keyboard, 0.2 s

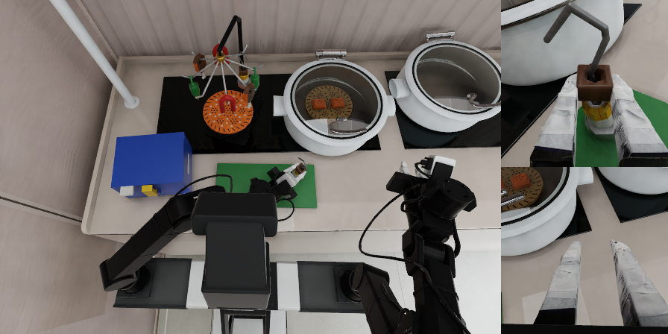R 380 603 242, 27 42 87, 96 0 -29, 28. L 138 760 295, 76 12 64, 60 26 -76, 26. Camera 844, -1 93 37, 100 1 0

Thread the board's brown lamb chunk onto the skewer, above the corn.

R> x1 L> f5 w1 k4 q1 l1 x11
